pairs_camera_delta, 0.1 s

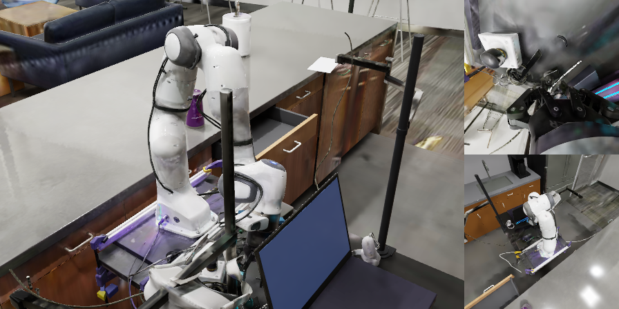R 58 357 1404, -15 97 21, 98 17 -7, 46. Camera 1029, 0 -86 -52

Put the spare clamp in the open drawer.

position x=-8 y=+38 z=+3 rotation rx=-1.0 ry=-1.2 rz=+1.3 grip=+1
